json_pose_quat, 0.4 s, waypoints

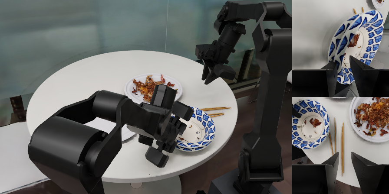R 336 -302 145, 11 31 -94, 95 -32 0, 25. L 218 -115 50, 25 -62 -74, 29 -68 67, 21. Camera -172 189 558, 72 -36 -59, -45 -90 0
{"right": {"position": [0.336, -0.302, 0.145], "rotation": [0.095, -0.801, -0.575, -0.136], "gripper": 0.025}, "left": {"position": [0.218, -0.115, 0.050], "rotation": [0.354, 0.915, 0.184, 0.068], "gripper": 0.021}}

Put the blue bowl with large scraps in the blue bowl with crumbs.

{"right": {"position": [0.336, -0.301, 0.144], "rotation": [0.094, -0.802, -0.574, -0.136], "gripper": 0.026}, "left": {"position": [0.218, -0.116, 0.051], "rotation": [0.351, 0.916, 0.183, 0.068], "gripper": 0.013}}
